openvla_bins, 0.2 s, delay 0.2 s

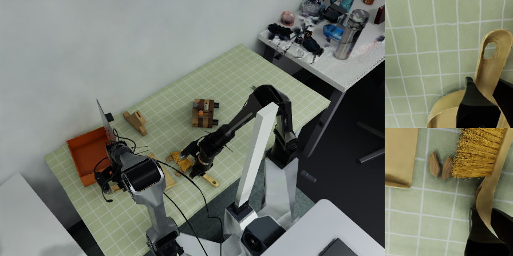R 33 176 1287, -12 50 86, 66 -60 44, 21. L -262 218 1197, -8 65 76, -60 -64 49, 28. Camera 1147, 0 -61 -79

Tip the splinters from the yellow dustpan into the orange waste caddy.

122 131 125 128 128 128 27 128 128 128 128 128 128 42
